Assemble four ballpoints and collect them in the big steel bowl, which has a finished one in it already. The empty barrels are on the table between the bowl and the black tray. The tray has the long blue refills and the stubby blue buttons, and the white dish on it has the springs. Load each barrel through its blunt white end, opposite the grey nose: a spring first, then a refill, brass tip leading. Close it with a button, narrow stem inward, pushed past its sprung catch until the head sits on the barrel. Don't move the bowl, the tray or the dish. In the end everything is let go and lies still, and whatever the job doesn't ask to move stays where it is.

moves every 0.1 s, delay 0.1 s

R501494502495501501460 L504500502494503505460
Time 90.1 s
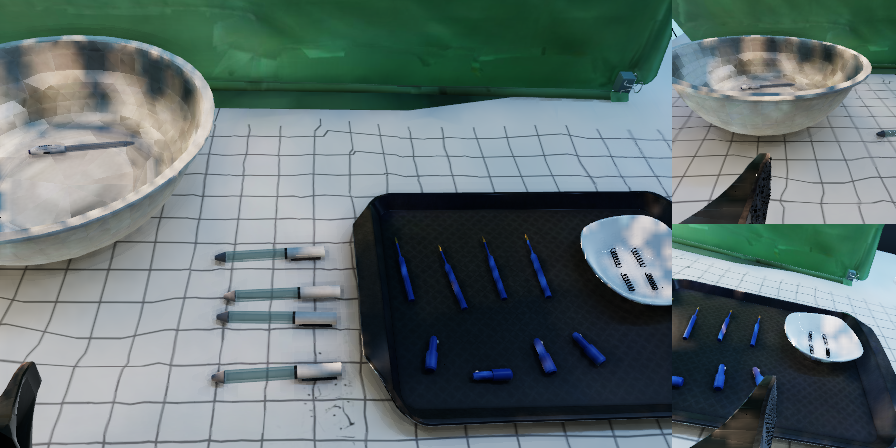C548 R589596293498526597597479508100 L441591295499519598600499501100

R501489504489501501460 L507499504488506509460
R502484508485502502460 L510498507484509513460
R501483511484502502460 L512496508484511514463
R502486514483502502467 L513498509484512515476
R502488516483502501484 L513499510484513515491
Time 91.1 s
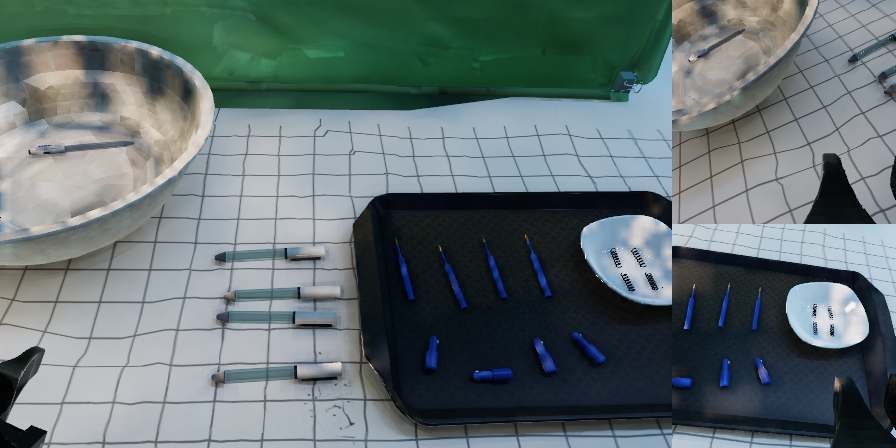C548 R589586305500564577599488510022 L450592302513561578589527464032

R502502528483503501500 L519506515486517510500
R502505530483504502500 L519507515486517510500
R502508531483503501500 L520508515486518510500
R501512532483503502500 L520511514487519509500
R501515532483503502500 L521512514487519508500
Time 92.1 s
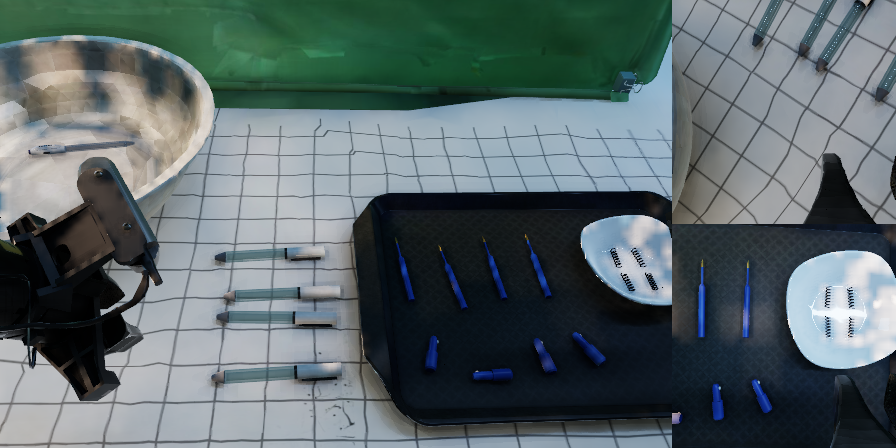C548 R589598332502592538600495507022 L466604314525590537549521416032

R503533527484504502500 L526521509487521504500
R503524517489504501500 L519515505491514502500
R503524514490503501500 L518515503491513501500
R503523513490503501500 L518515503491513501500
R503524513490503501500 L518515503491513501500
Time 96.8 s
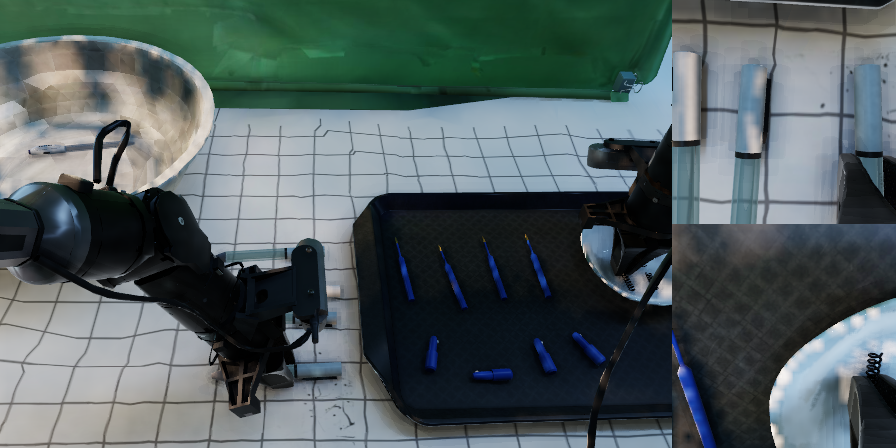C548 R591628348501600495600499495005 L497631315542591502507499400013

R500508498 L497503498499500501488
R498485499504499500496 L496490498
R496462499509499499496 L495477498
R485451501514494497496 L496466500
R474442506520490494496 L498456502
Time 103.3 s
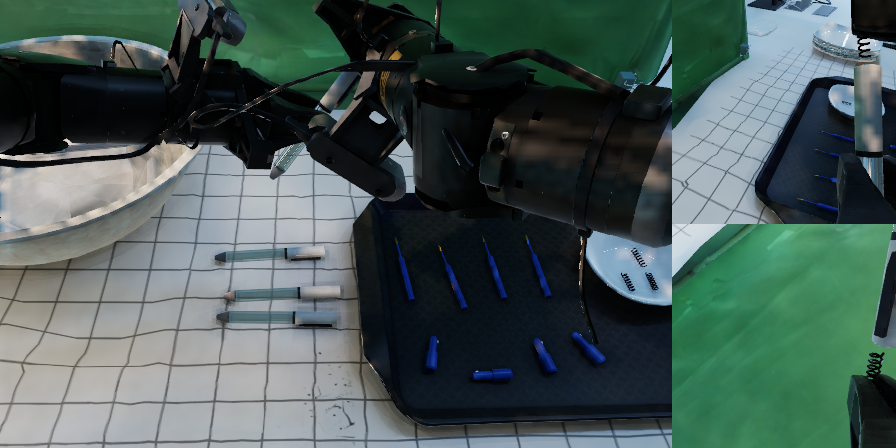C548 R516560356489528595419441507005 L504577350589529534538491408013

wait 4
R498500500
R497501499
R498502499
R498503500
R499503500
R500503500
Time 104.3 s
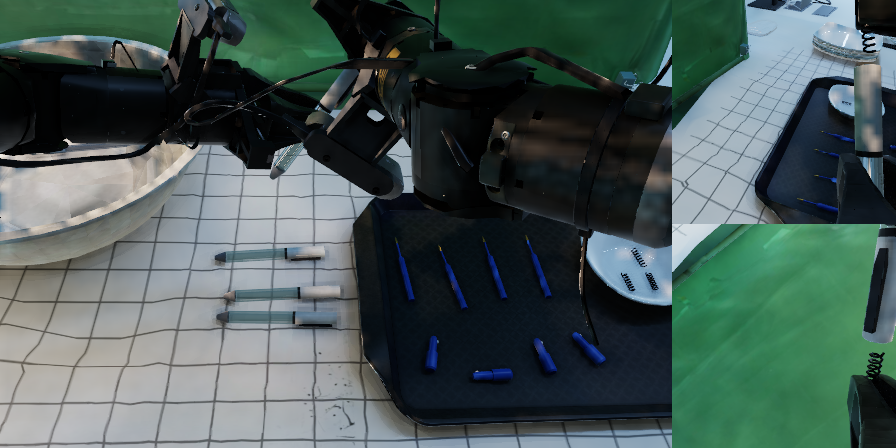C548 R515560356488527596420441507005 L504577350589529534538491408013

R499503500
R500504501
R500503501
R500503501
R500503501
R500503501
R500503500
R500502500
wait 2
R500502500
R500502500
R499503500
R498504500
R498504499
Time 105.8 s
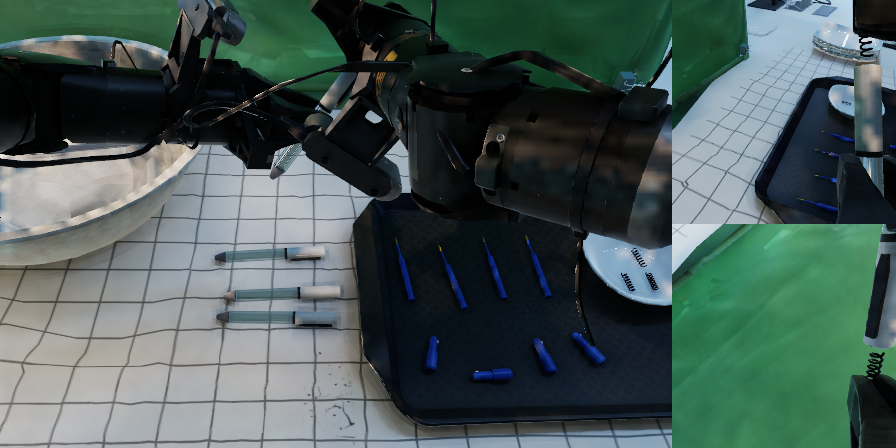C548 R515561356488527596420441507005 L504577350589529534538491408013

R498504498
R497503498
R496503497
R496503497
R496502497
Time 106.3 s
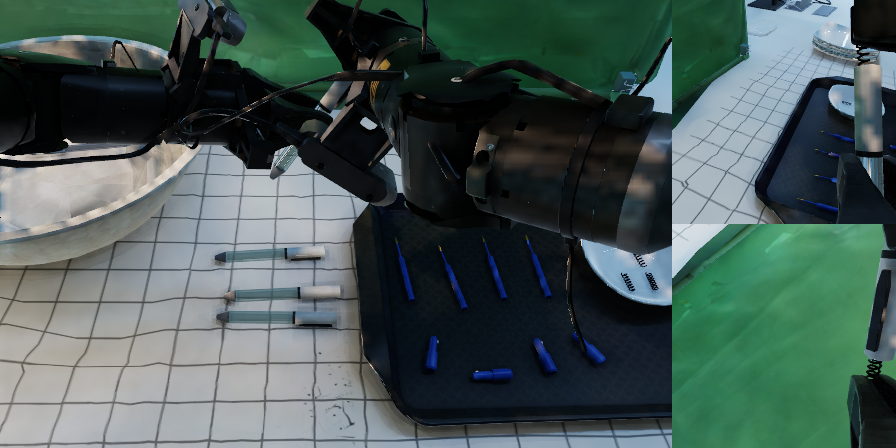C548 R514562356488527595420441507005 L504577350589529534538491408013

R496503497
R496505497
R496506498
R497505498
R497504498
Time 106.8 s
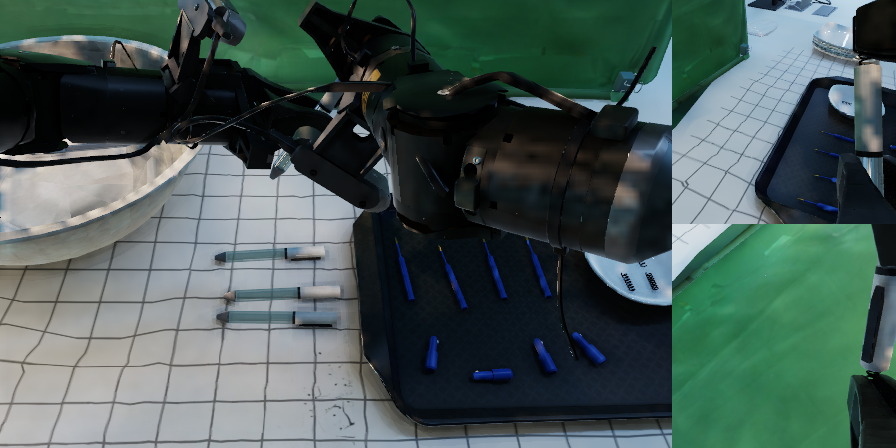C548 R513562355489527596420441507005 L504577350589529534538491408013

R497504498
R497504498
R497504498
R498503499
R499502499
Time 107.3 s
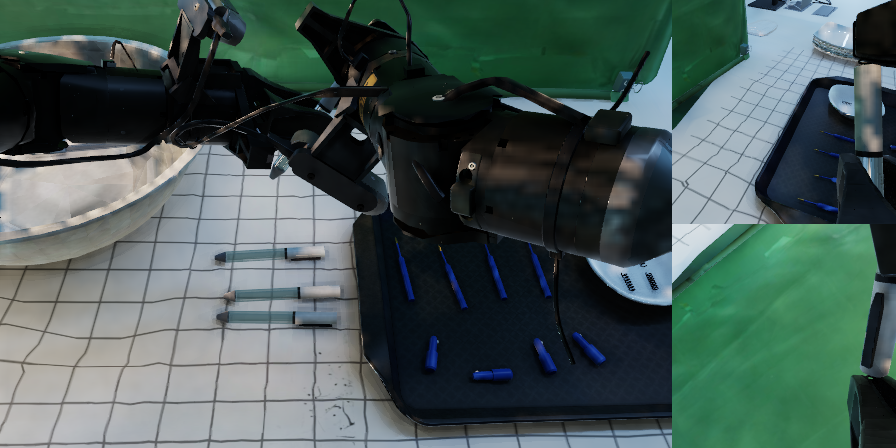C548 R513563355489527596420441507005 L504577350589529534538491408013

hold
hold
hold
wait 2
R500499500500500500516
R500499500500500500516
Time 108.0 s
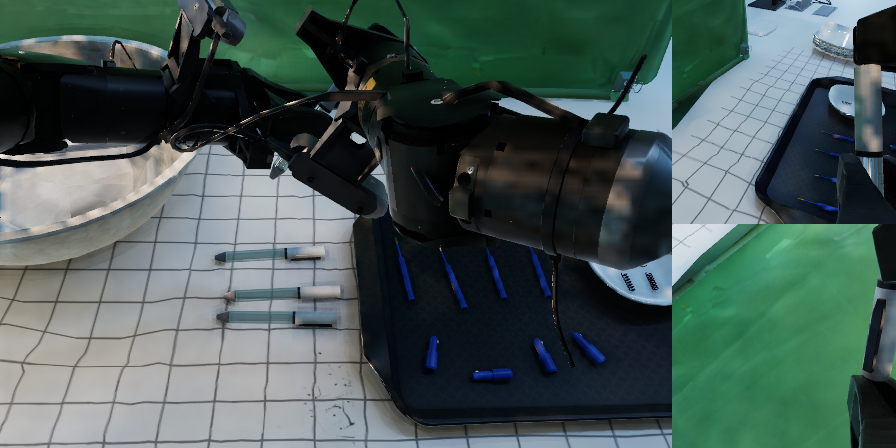C548 R513564355489527596419441507009 L504577350589529534538491408013

R500499500500500500511
hold
hold
hold
hold
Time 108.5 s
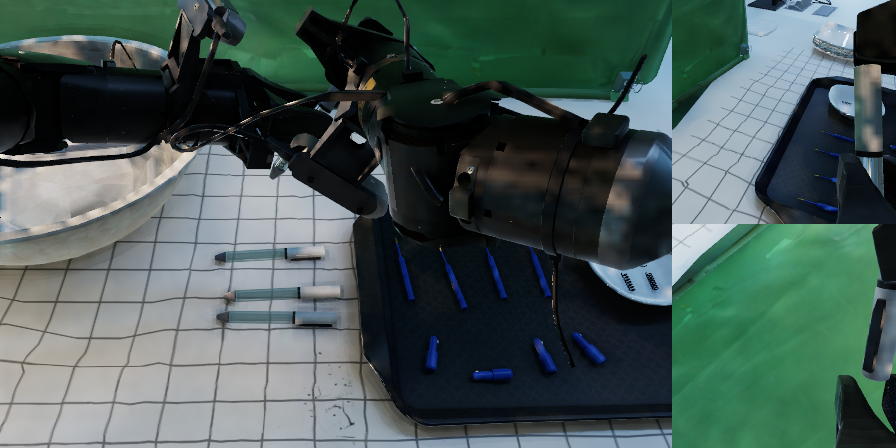C548 R513564355489527596419441507020 L504577350589529534538491408013

R514498502496501502500
R529497503493503503500
R532495503493503503500
R534507500490506504500
R531521496485508506500
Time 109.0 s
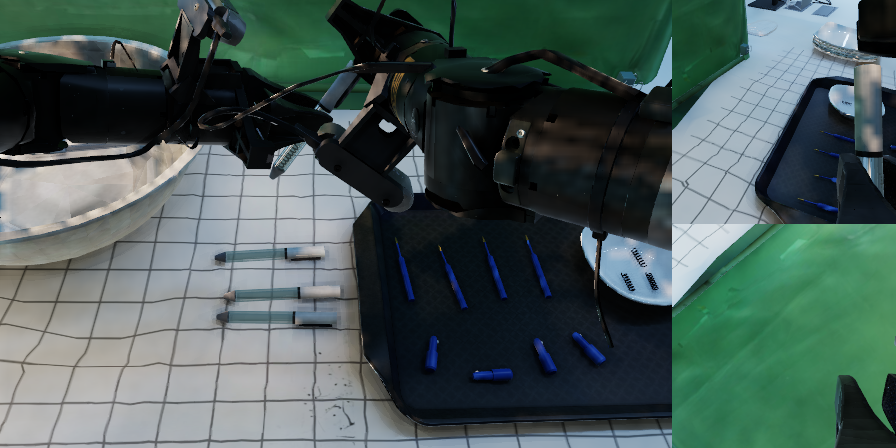C548 R521563355491534594421440515020 L504577350589529534538491408013

R524522495487507505500
R523525494485508506500
R525528493483510507500
R527533492481512508500
R527536490479513508500
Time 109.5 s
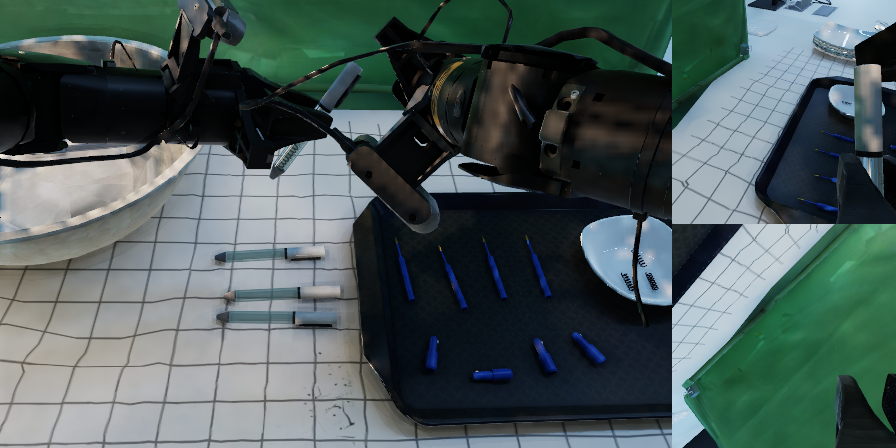C548 R529575353497555584430439537020 L504577350589529534538491408013

R524537489479513508500
R521538489478513508500
R517539490478512507500
R515540490478512507500
R509526494486526520500
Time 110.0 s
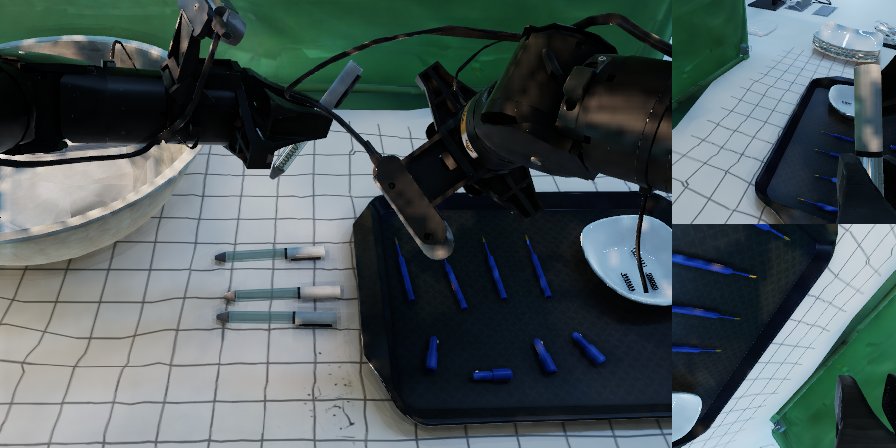C548 R537590348504577564444449565020 L504577350589529534538491408013

R506512497494542532500
R503503500500555540500
R503499502502559543500
R503499502502560543537
R503499502502560543537
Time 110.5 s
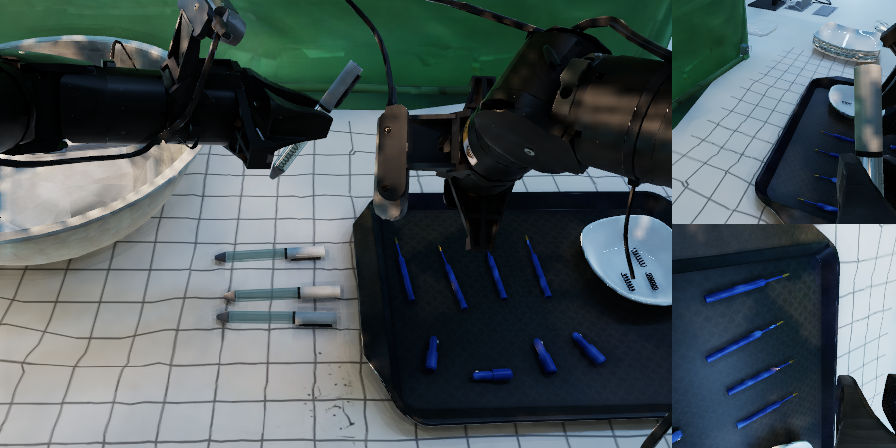C548 R538594347505581558524443579034 L504577350589529534538491408013

R503499502502560543522
R503499502502561543505
R506512498495546531500
R509524495487531520500
R511534492481518511500
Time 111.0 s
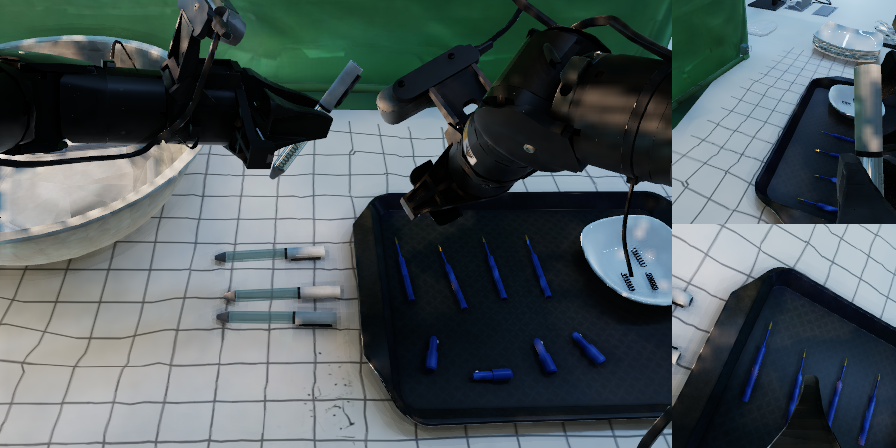C548 R538597345505585552590473536056 L504577350589529534538491408013

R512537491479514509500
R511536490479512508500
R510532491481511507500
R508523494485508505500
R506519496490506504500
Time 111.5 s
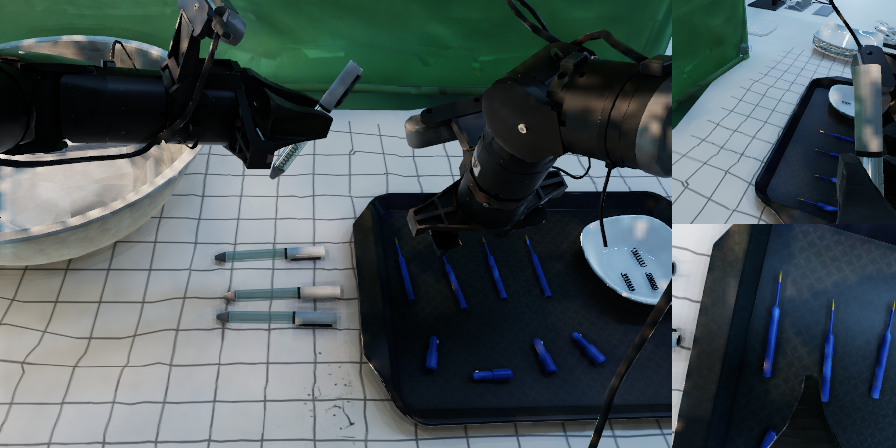C548 R541611341502597526597491524056 L504577350589529534538491408013

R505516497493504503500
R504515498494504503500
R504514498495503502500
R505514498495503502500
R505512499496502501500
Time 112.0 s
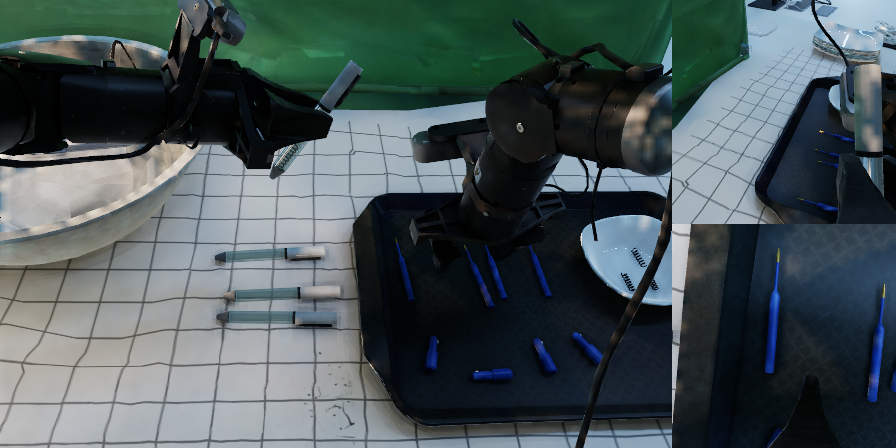C548 R542616340500598518598496520056 L504577350589529534538491408013

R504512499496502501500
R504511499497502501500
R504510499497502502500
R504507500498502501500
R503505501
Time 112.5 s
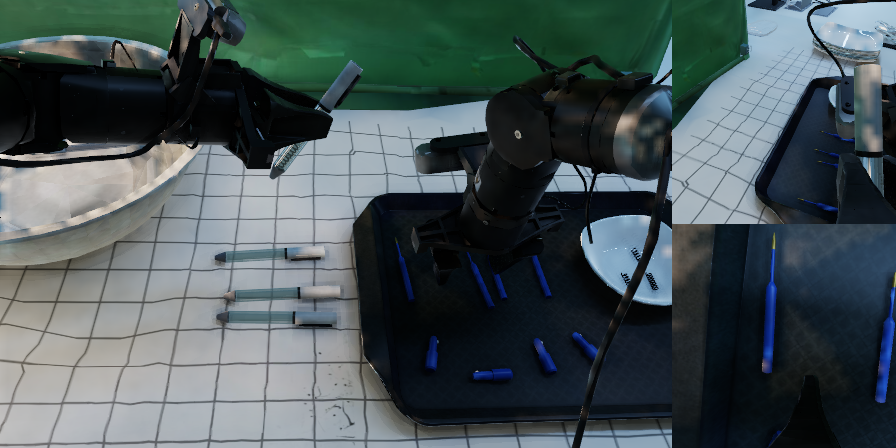C548 R543620339499599513598498519056 L504577350589529534538491408013

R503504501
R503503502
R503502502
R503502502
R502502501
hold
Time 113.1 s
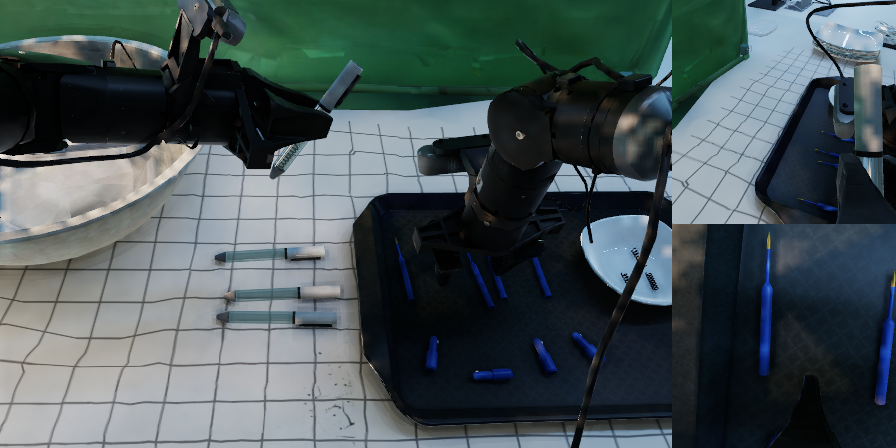C548 R543620340499599513598498518056 L504577350589529534538491408013

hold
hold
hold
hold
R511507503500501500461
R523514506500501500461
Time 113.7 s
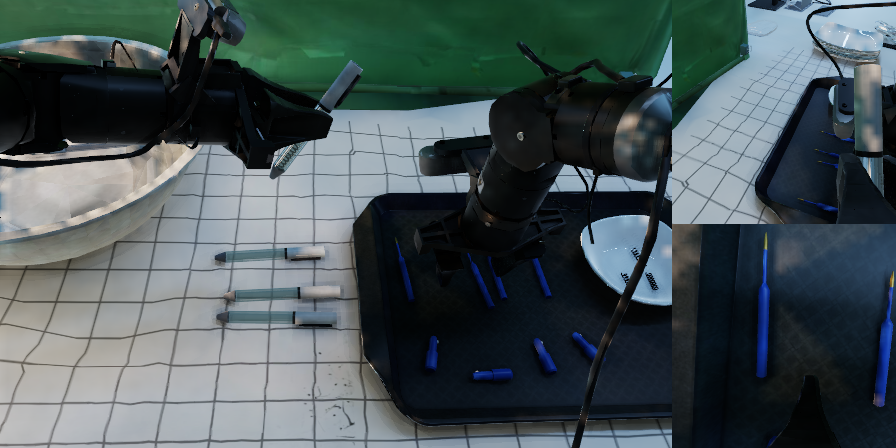C548 R544621340499599513598498518043 L504577350589529534538491408013

R520513505500501500475
R511509503500500500494
R501505502
R498504501
R498504501
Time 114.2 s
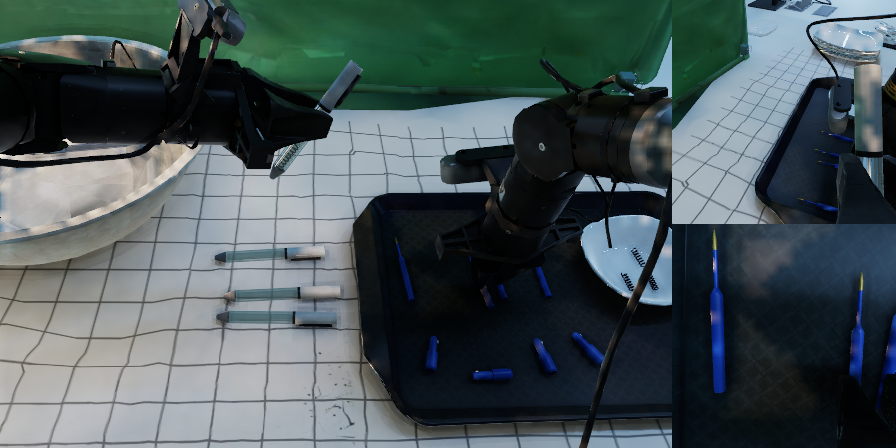C548 R549625341499599513599498516018 L504577350589529534538491408013

R499504500
R499504500
R499504500
R499507500
R499510500
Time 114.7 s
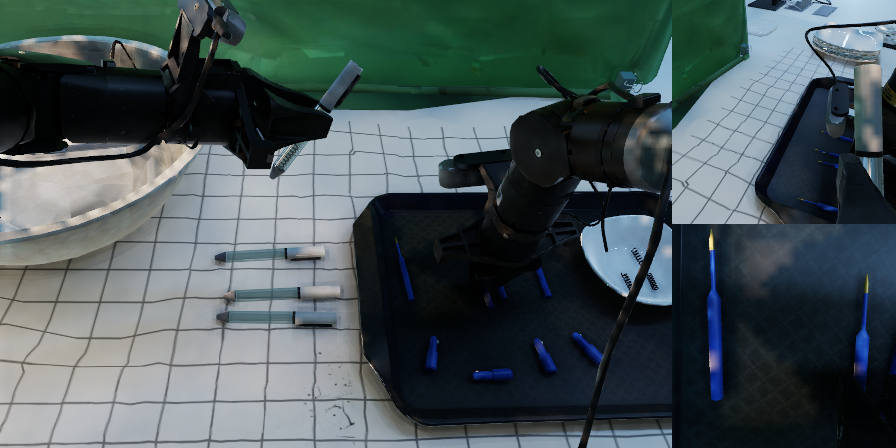C548 R549627341499599513599498517018 L504577350589529534538491408013

R499511500
R499510500
R499508500
R499508500
R499508499
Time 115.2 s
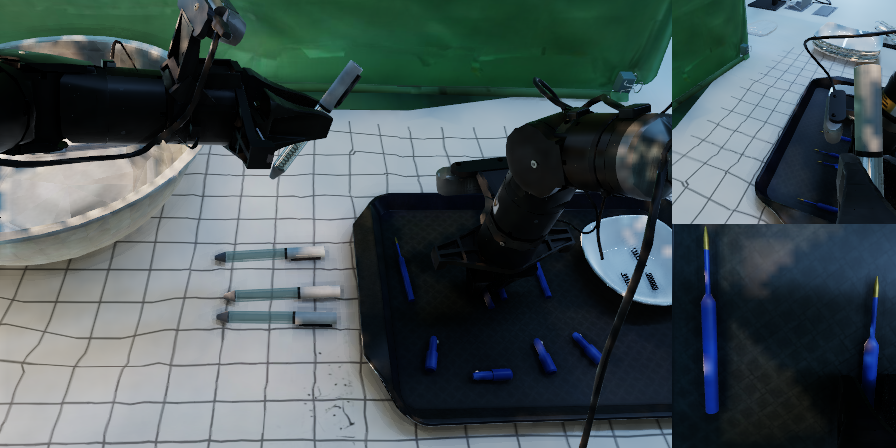C548 R549629342499599514599499517018 L504577350589529534538491408013

R500508498
R500508497499501500483
R500508497499501500483
R501508496498500499495
R502508496
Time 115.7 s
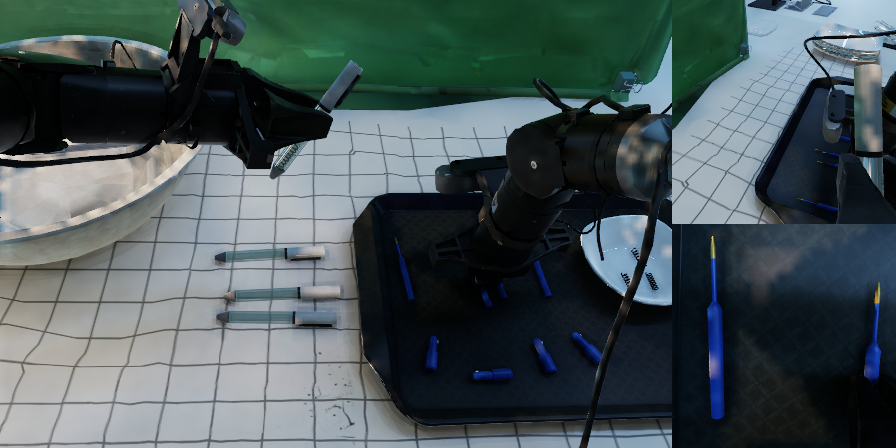C548 R548629342498599515599500516006 L504577350589529534538491408013

R502508496
R501484496499500498496
R501461497500499498496
R498445502506495497496
R495430510514491496496
R493445511514469492496
R494464507510449487496
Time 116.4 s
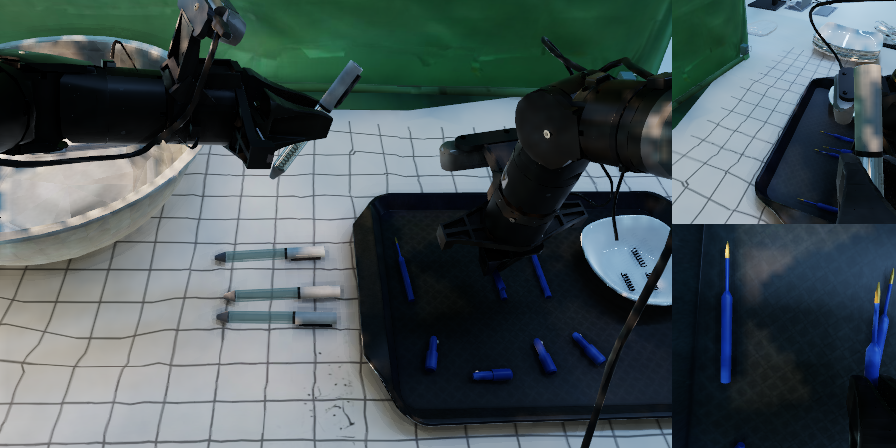C548 R549616343501598521596493526006 L504577350589529534538491408013

R497479503505435483496
R498484502504430481496
R498484502504429481496
R498484502504429481496
R498484503504429481496
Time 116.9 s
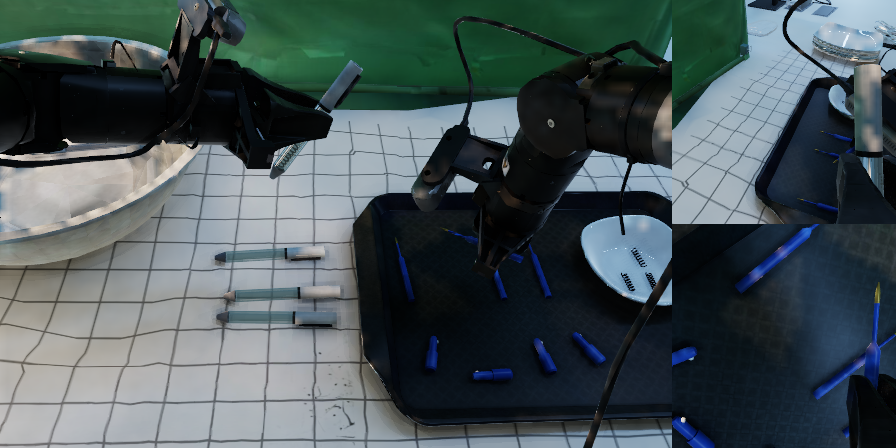C548 R549615344502597523532477592006 L504577350589529534538491408013

R498484503504429481496
R495467507510448484496
R493451511516466489496
R490438514521480493496
R488432517523484495496
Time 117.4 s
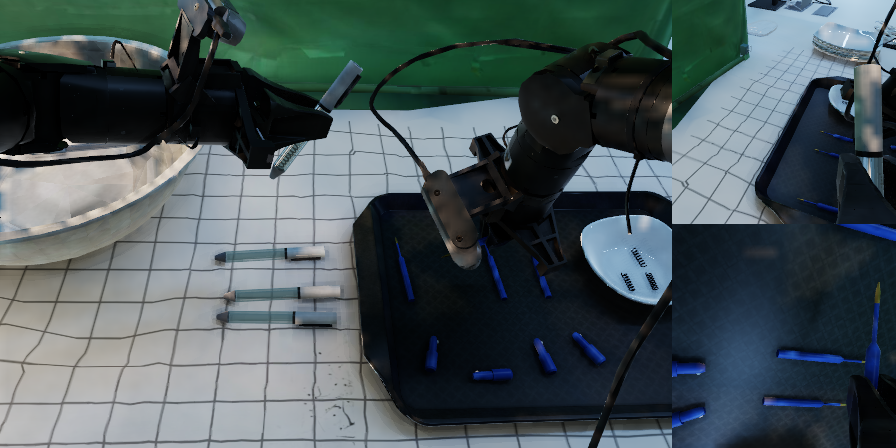C548 R548607346503594533461471587006 L504577350589529534538491408013

R488431517524485496496
R488431517524485496496
R488430516524485496496
R488430515525485496496
R486429514525485496496
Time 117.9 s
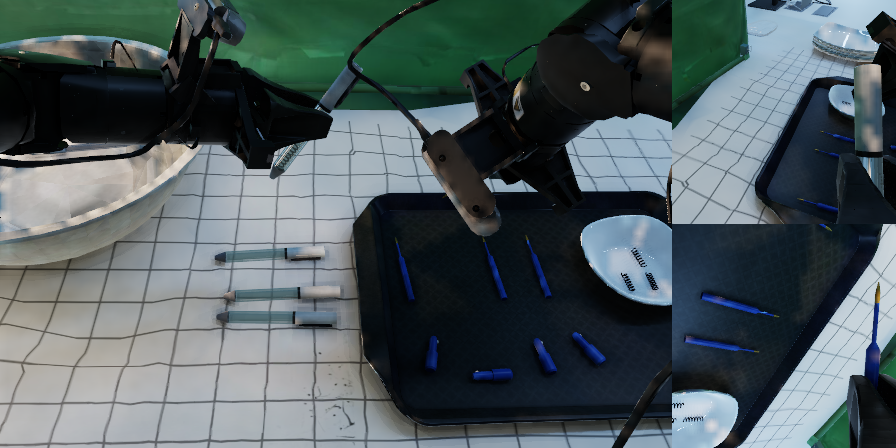C548 R544587352500582557443453567006 L504577350589529534538491408013

R484429514525485496496
R480428513524485496496
R478428512524485496496
R474427511524485496496
R471426510525485496496
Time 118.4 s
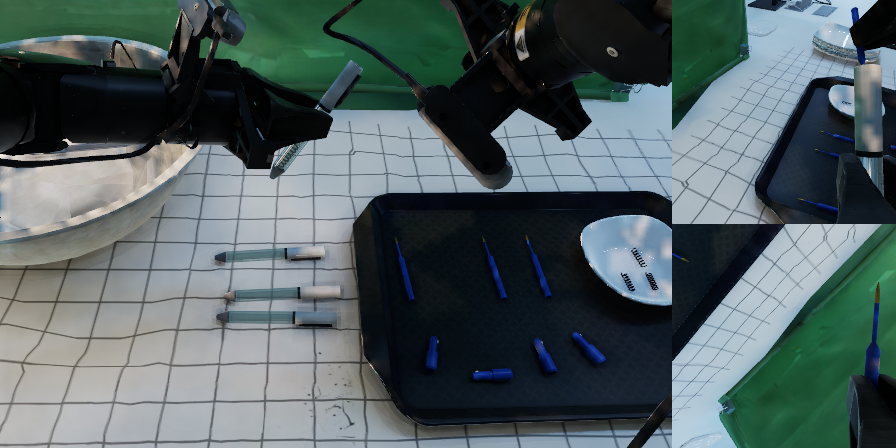C548 R537567358491564576428443539006 L504577350589529534538491408013

R467427509525485496496
R464429509524486496496
R472454504517490498496
R482477498510495499496
R490491495505498501496
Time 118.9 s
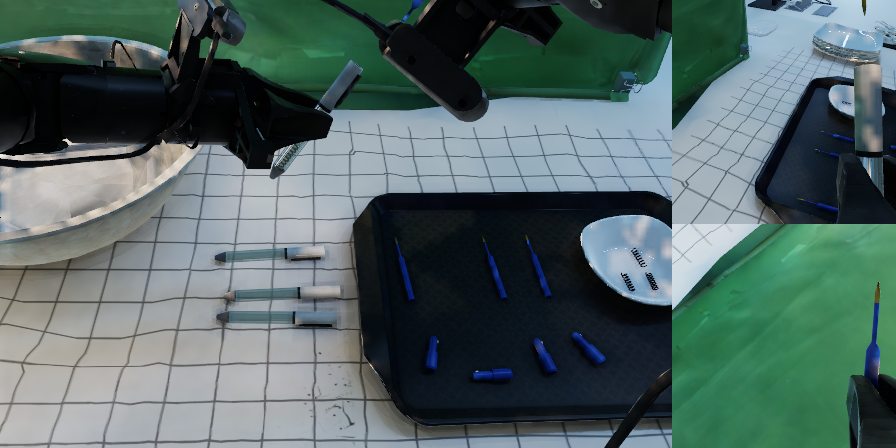C548 R525550361481545587420442512006 L504577350589529534538491408013

R493495495503499502496
R494495496503500502496
R494493495504500502496
R494492495504499502496
R494492495503499503496
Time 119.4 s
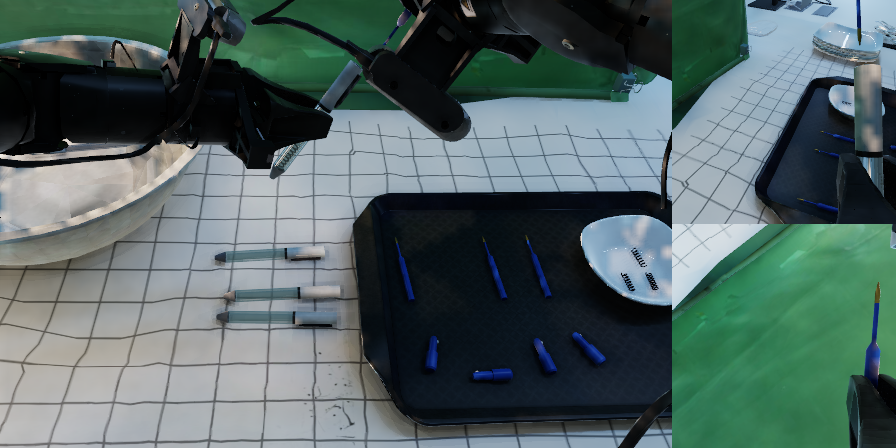C548 R523555360481545587419443512006 L504577350589529534538491408013

R495490496503499503496
R497487496503500503496
R498486497504500502496
R498485497504500502496
R498485497503499502496
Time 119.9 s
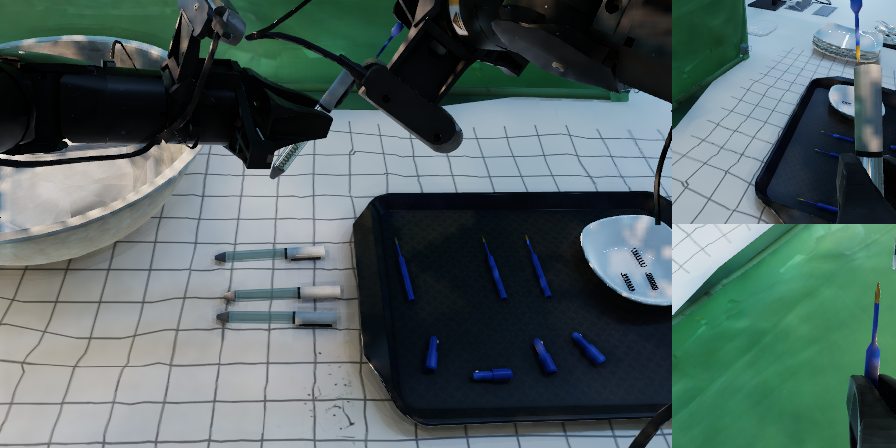C548 R522556360481545587419442512006 L504577350589529534538491408013

R498484497503499502496
R498484497503499502496
R498485497503499503496
R499486498502500502496
R500488499
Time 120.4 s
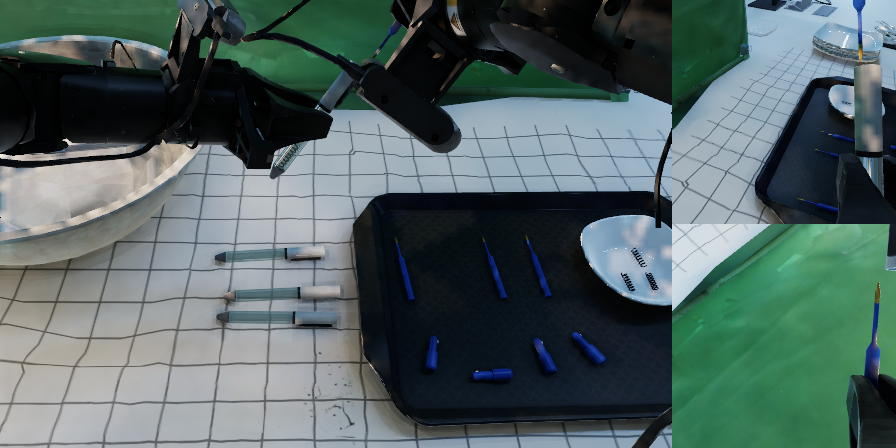C548 R521554360480543588420441511006 L504577350589529534538491408013

R501493499
R502499499
R503502500
R502503500
R502502500
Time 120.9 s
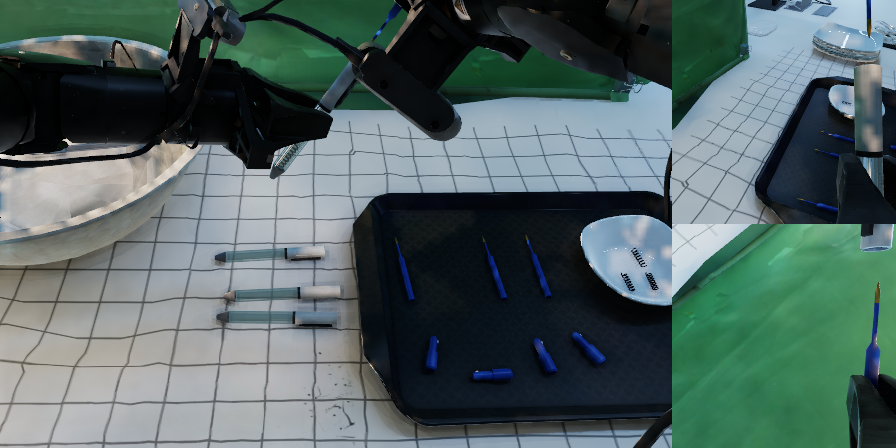C548 R521552359480542588420440510006 L504577350589529534538491408013

R501502500
hold
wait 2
R498503499
R497505499
R495508498
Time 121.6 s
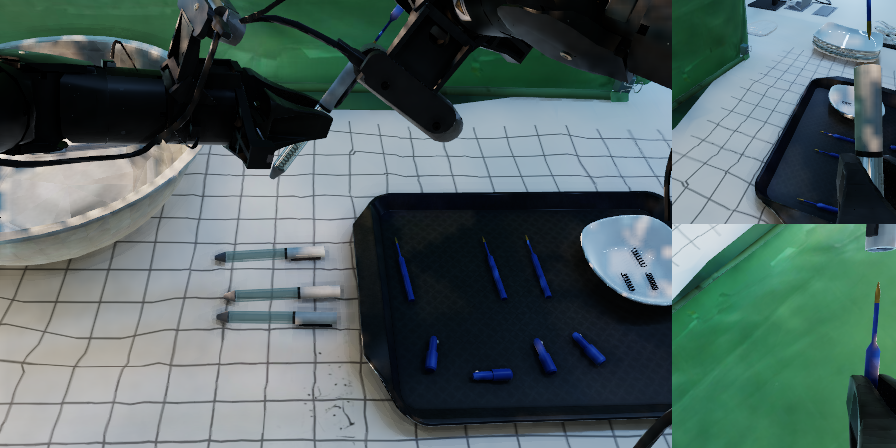C548 R521552359480542588421440511006 L504577350589529534538491408013

R497507499
R498506500
R498504500
R498504500
R498504500
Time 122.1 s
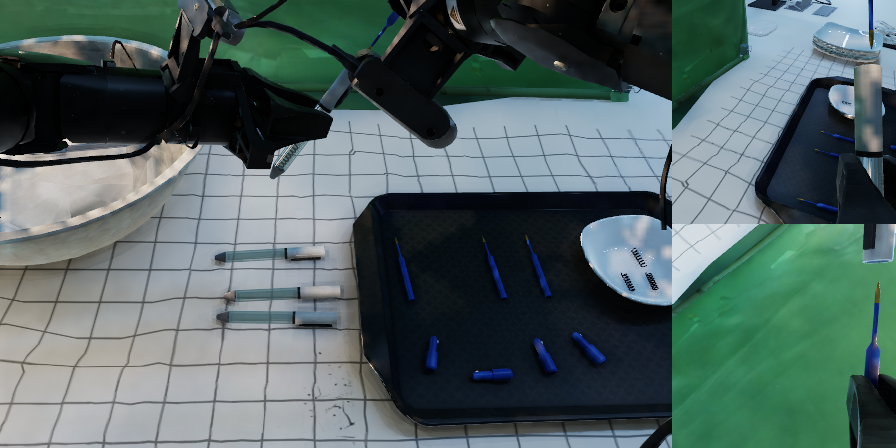C548 R521553359480542588421440511006 L504577350589529534538491408013

R499504501
R499503501
R499502501
R499502501
R498502501
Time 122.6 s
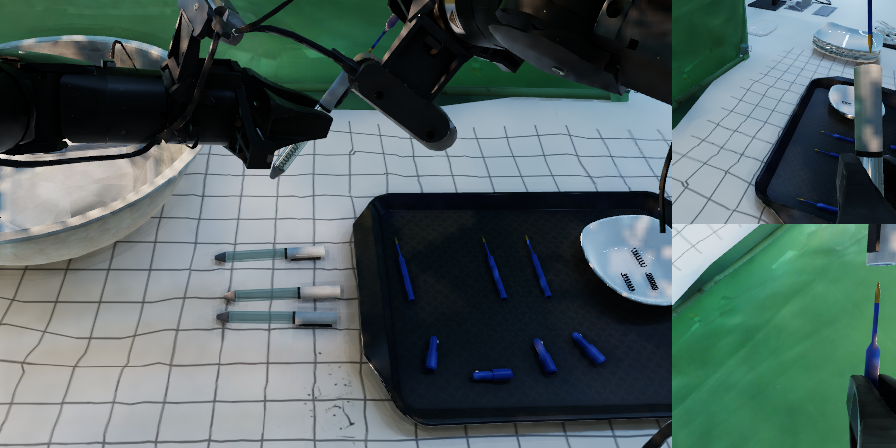C548 R521554359480543588420441511006 L504577350589529534538491408013

R498501500
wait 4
R499501500
R499502501
R498503501
R498504500
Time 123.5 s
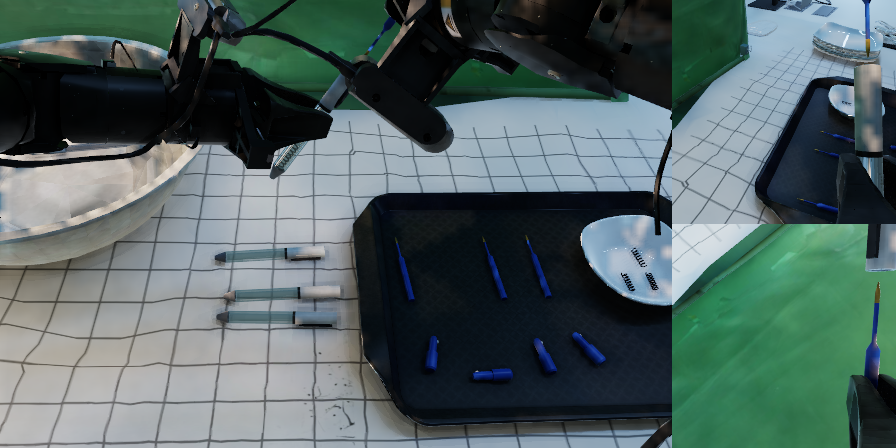C548 R520554359480542588420440511006 L504577350589529534538491408013

R498504499
R498504499
R497503499
R496503498
R495505498
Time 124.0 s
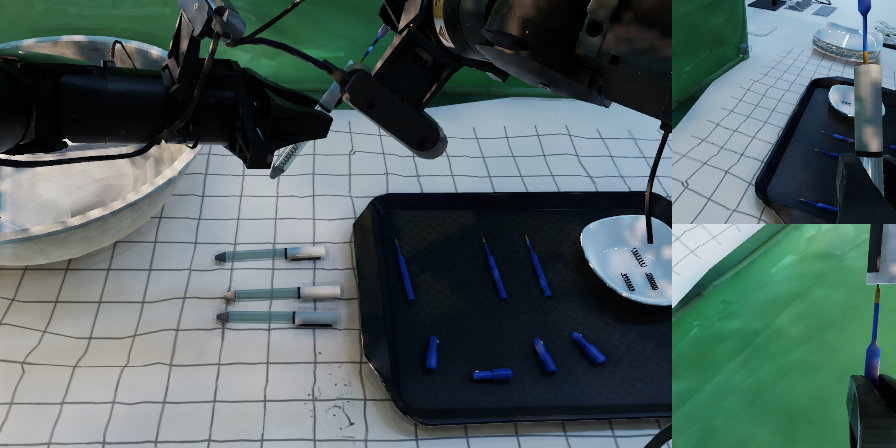C548 R519556358480542588420440510006 L504577350589529534538491408013

R494508497
R494511497
R493512496
R495508497
R495507498
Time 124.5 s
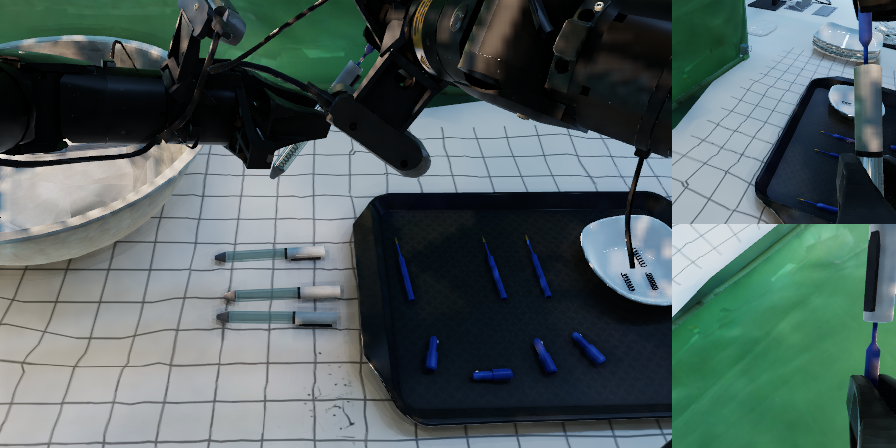C548 R516560357480543588420441510006 L504577350589529534538491408013

R495506498
R495507498
R495507497
R495507497
R496507498
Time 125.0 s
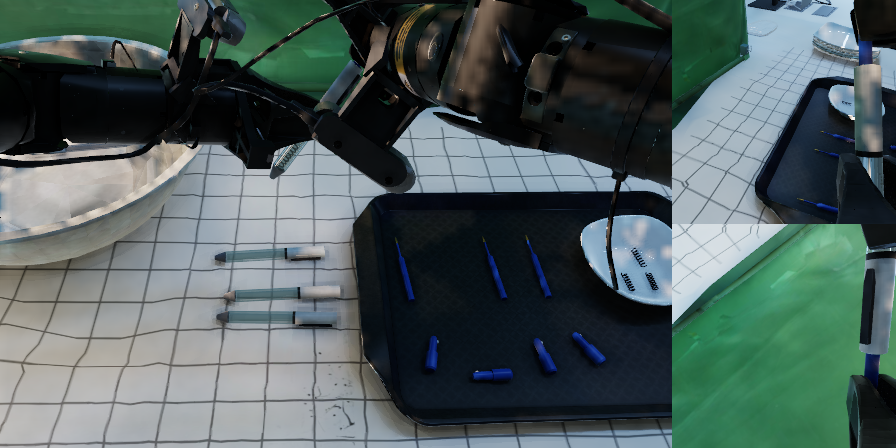C548 R514562356480542588420440510006 L504577350589529534538491408013

R497506498
R499504499
hold
hold
hold
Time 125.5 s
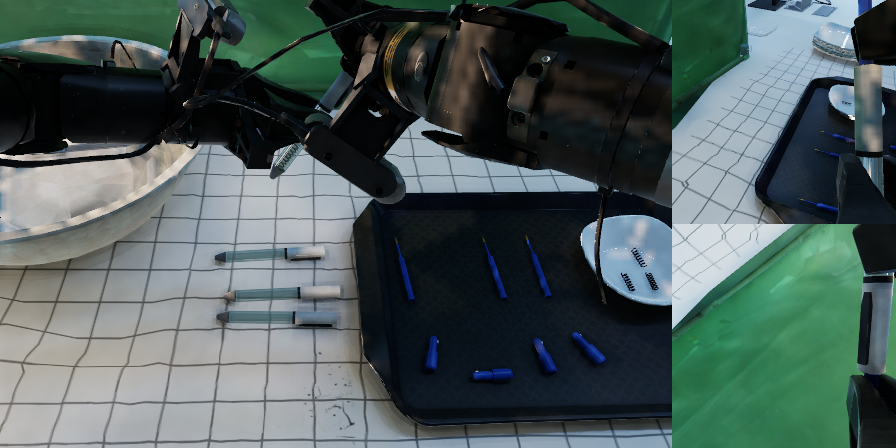C548 R513563355479542588420440510006 L504577350589529534538491408013

R501501500500500500517
R501501500500500500517
R501500500500500500512
hold
hold
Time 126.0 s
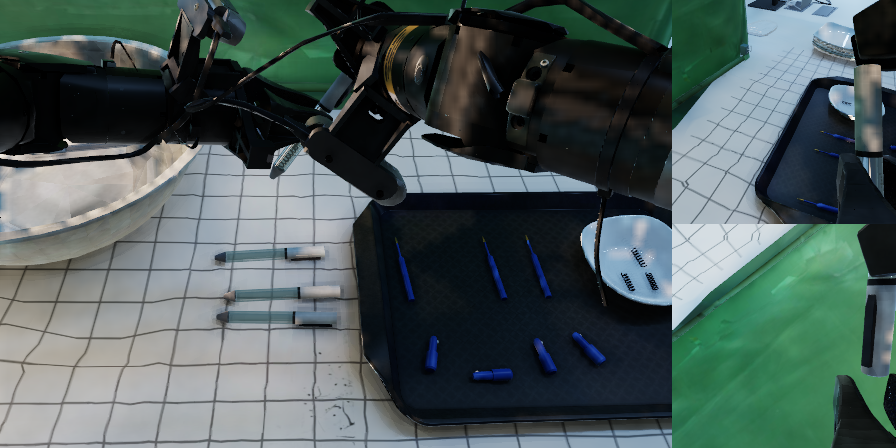C548 R513564355480542588420441510022 L504577350589529534538491408013

hold
hold
R515496500497502502500
R530494499493505503500
R532505492488508505500
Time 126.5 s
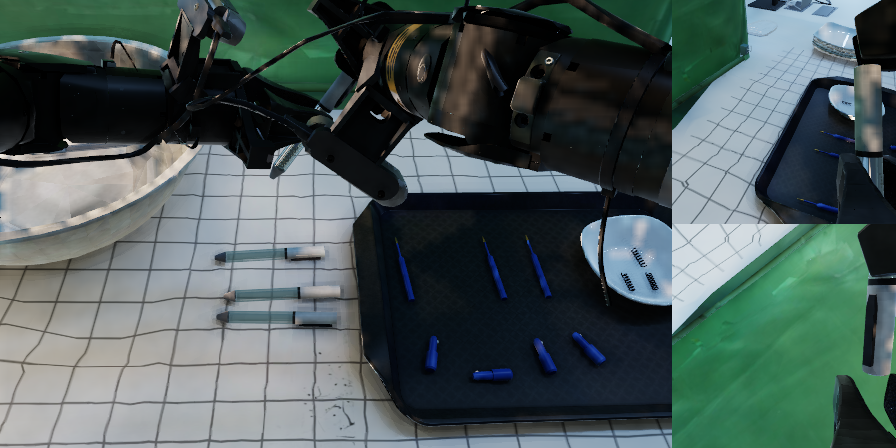C548 R515563355480544587421440513022 L504577350589529534538491408013

R530517486484511506500
R525529480481513506500
R523534478480514506500
R524534478479514507500
R524533477480514508500
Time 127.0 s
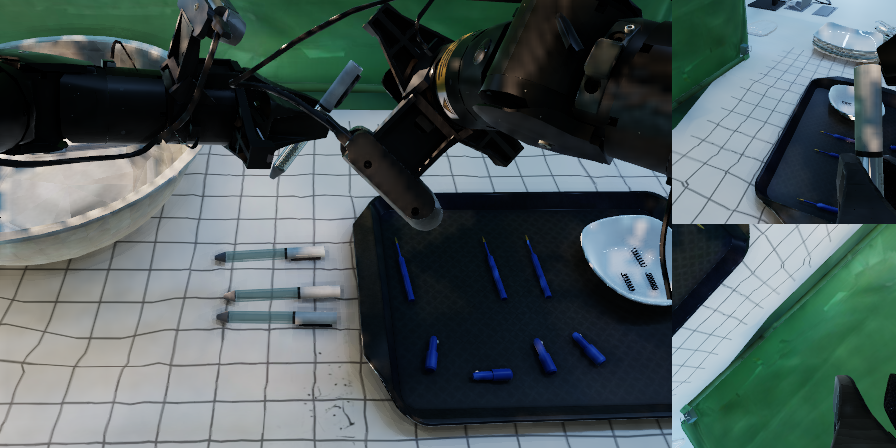C548 R525573348488563577430440538022 L504577350589529534538491408013

R524532477480515508500
R522532476480515507500
R522532476479515507500
R522532476479514507500
R522532476479514508535
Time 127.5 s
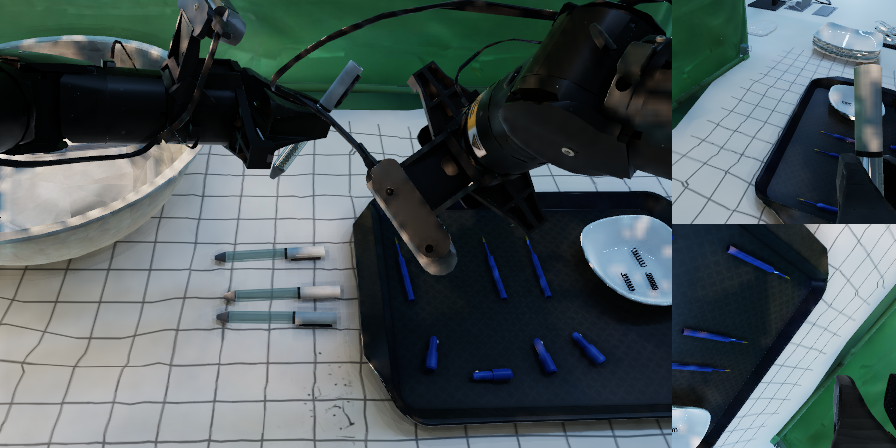C548 R533586339495580559445448565022 L504577350589529534538491408013

R521532475480514508535
R520532475480514507521
R520531475480513507500
R520531474479513507500
R519531474479513508500
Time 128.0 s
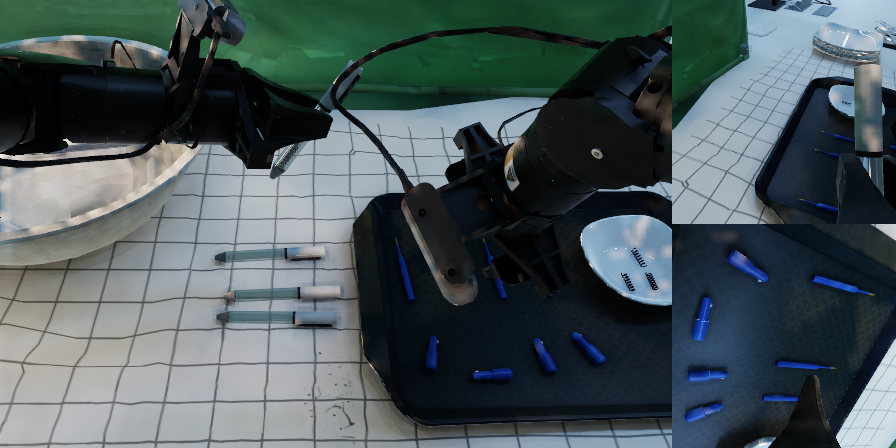C548 R541599330495593537464464586056 L504577350589529534538491408013

R518531474479513508500
R517531474480513507500
R517530474480512507500
R515528476481510506500
R512524480484508505500
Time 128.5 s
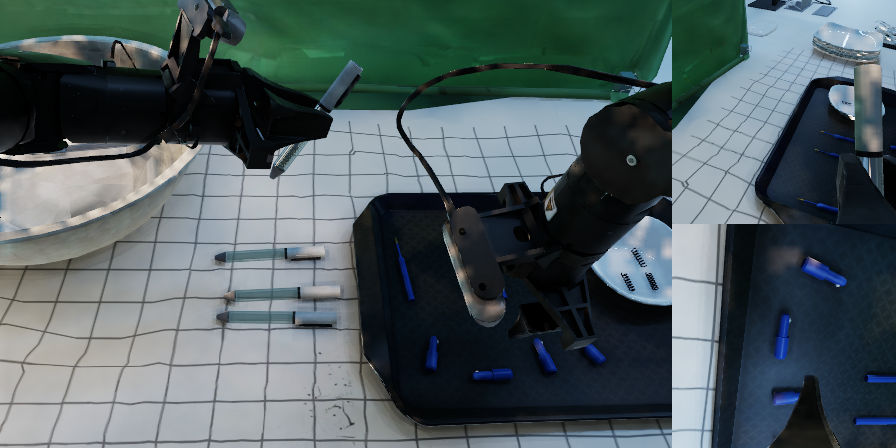C548 R549611321490598514483484597056 L504577350589529534538491408013

R508521485488506504500
R506519488490504503500
R504517490492503502500
R503515491493502502500
R503512493495502502500
